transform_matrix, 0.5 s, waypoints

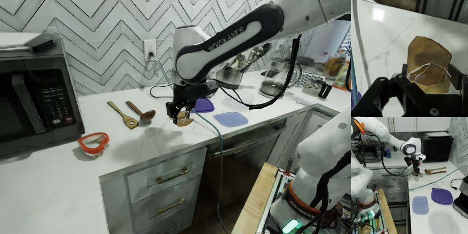R 478 45 82, 0 -4 -100, 19 98 -4, 64. Camera 137 527 468, 52 -67 -54, -77 -64 5
matrix: -0.982 0.188 -0.001 0.478 0.188 0.981 -0.037 0.045 -0.006 -0.037 -0.999 0.082; gripper: 0.064

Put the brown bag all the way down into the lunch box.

matrix: -0.986 0.164 -0.007 0.478 0.164 0.986 0.002 0.049 0.007 0.000 -1.000 0.100; gripper: 0.025
